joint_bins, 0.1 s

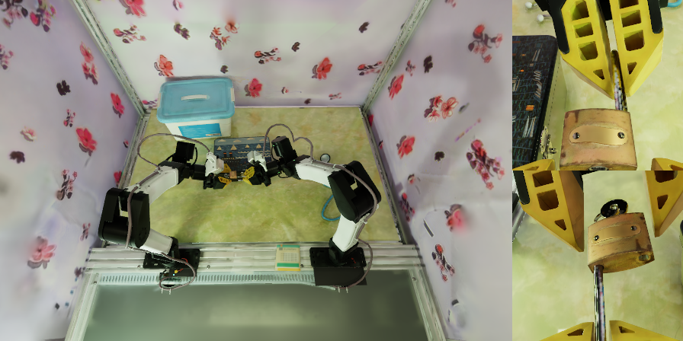R joints 32 102 58 -1 -61 -28, 269 33 136, -17 93 -34, 97 10 -21, 4. L joints -12 85 47 -19 61 56, 273 97 145, 7 -91 -41, -100 -7 -2, 39. Camera -165 -3 950, 50 -1 -87, -1 -100 0

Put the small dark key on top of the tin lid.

128 128 128 128 128 128 0 128 128 129 128 128 128 107
